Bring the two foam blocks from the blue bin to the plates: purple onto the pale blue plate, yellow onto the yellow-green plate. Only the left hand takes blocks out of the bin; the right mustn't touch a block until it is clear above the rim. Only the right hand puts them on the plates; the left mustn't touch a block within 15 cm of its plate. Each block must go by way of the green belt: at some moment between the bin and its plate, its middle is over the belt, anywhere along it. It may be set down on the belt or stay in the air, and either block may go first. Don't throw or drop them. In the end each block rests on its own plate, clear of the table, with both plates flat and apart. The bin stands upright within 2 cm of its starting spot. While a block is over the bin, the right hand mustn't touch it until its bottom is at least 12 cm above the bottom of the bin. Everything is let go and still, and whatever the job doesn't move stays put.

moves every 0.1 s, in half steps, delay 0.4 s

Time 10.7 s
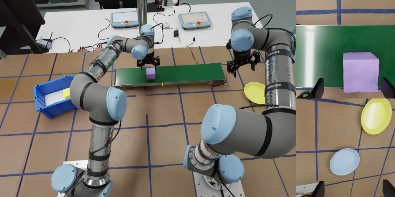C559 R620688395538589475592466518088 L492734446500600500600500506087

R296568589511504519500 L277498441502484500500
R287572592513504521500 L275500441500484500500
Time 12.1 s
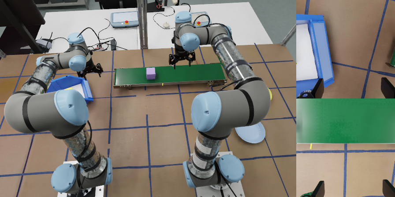C559 R540714430511599492599489509088 L400731424500600499596500529087

R347552564507502511500 L350500460502492500500
R380542550505502508500 L382500468
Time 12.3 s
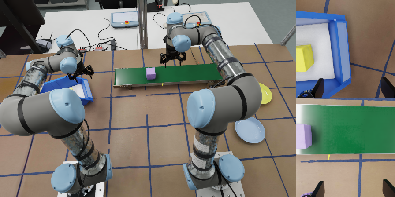C559 R527718436507600495599494508088 L387732420500600499595500532087

R420530533504500504500 L423498479
R453520519 L453496487
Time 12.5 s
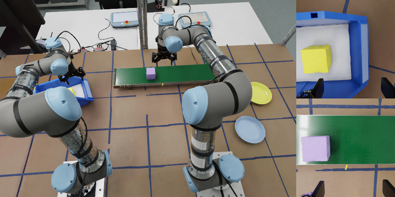C559 R515722441503600498600497507088 L374732417500600499594500535087

R473512510 L476496494
R488508505 L488496497
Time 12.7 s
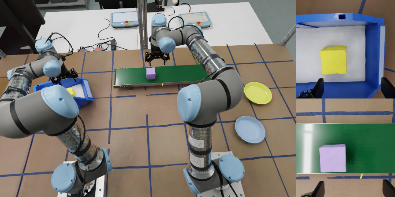C559 R506725445501600499600499507088 L366733415500600500593500537087

R494506504 L494496500
R498504502 L498496500
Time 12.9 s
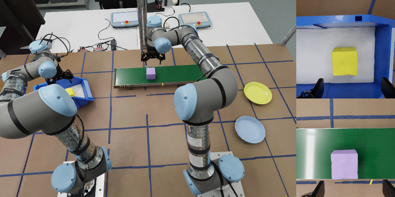C559 R502726447500600500600500507088 L361733413500600500593500537087

L498496500
hold
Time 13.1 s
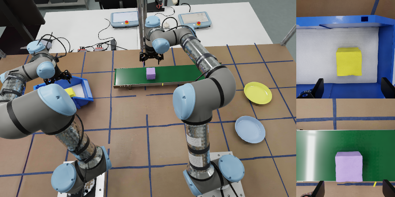C559 R500727447500600500600500507088 L360733413500600500593500537087

hold
hold
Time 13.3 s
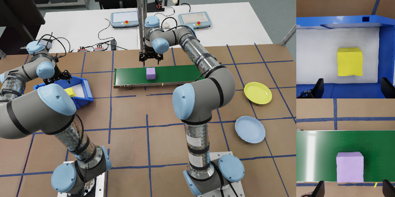C559 R500727448500600500600500507088 L360733413500600500593500537087

hold
hold
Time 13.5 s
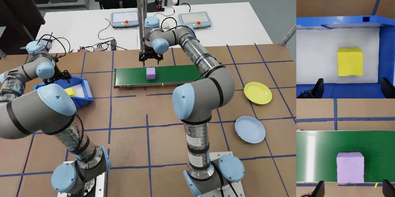C559 R500727448500600500600500507088 L360732413500600500593500537087

R498518500 L502522502
R498536500 L502542502
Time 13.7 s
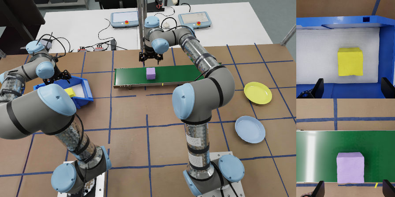C559 R500727448500600500600500507088 L360732413500600500593500537087

R496572500 L502588502
R494602498 L502628500
R494612498 L502640500
R496612498 L502640498
R498594498 L502616498
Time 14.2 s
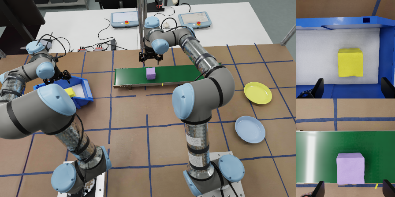C559 R500729448500600500600500507088 L360735413500600501593500537087

R500576498 L502594498
R500548498500502500460 L502562498498498500460
